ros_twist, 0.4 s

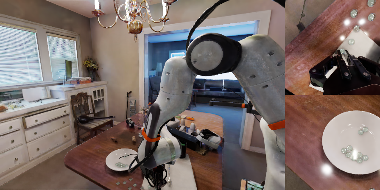R 433 -1 16, -2 -1 -100, 87 -49 -1, 18. Camera 123 515 621, 61 -77 -20, -78 -62 0

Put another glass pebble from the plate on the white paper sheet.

twist: {linear: {x: 0.001, y: 0.000, z: -0.001}, angular: {x: 0.00, y: 0.00, z: 0.00}}
gripper: {position: 0.000}
